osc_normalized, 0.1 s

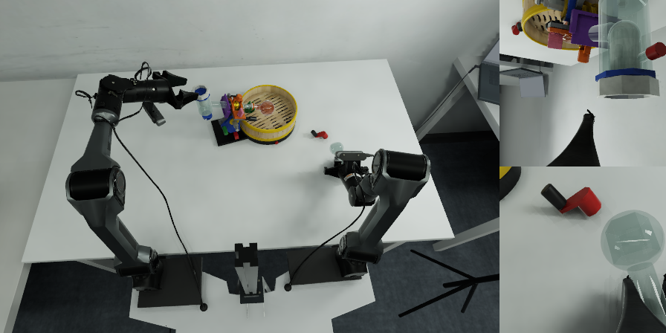R 331 -341 19, 84 -3 -54, -5 -100 -1, 23. L 464 152 275, 45 -74 -50, 85 52 0, 63. Camera -144 -4 924, 46 -1 -89, -6 -100 -1

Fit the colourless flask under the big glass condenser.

[0.001, -0.002, 0.000, 0.000, 0.004, 0.000, 0.89, 0.000, 0.000, 0.000, 0.000, 0.000, 0.000, -0.28]
